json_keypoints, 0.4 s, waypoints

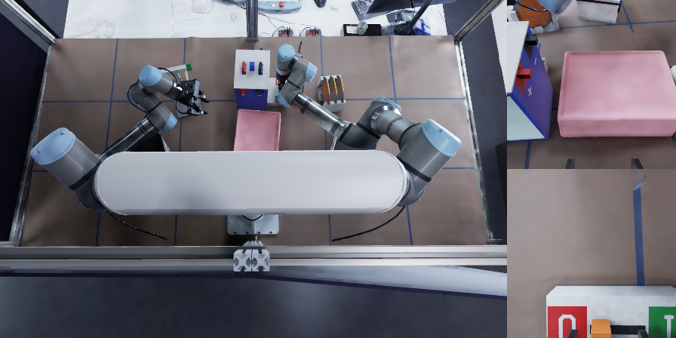R 649 -159 75, -1 0 -100, -100 5 1, 57. L 434 205 302, -6 -57 -82, -99 11 0, 52. Camera -141 -15 1607, 21 1 -98, -1 -100 -1
{"right": {"points": [649.3, -159.5, 195.1, 686.9, -161.4, 74.9, 610.4, -157.2, 75.4]}, "left": {"points": [442.1, 273.4, 399.9, 398.7, 208.7, 301.8, 470.1, 201.1, 301.5]}}

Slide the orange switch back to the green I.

{"right": {"points": [633.2, -156.7, 184.3, 670.9, -158.3, 64.1, 594.6, -154.2, 64.4]}, "left": {"points": [442.0, 273.3, 399.9, 398.7, 208.6, 301.8, 470.1, 201.1, 301.5]}}
